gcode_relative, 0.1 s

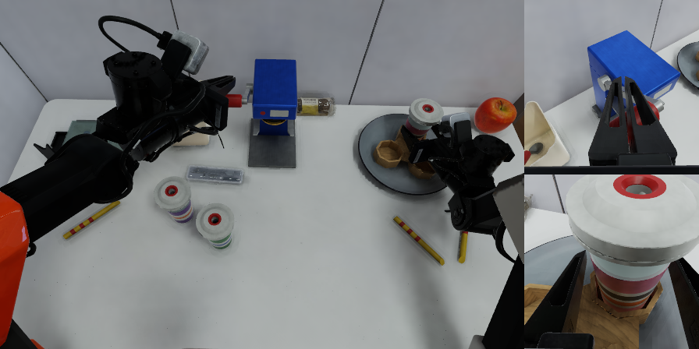R 538 -336 63, 95 26 -20, 27 -96 2, 62. L 454 66 268, 79 -55 -26, -57 -82 0, 3. Camera 56 0 656, 50 2 -86, 3 -100 0

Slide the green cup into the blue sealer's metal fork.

T1 G91 G1 X-0.9 Y-0.4 Z-1.6 A0.0 B0.0 C0.0 S68.0
T2 G91 G1 X0.0 Y0.0 Z0.0 A0.0 B0.0 C0.0 S2.2
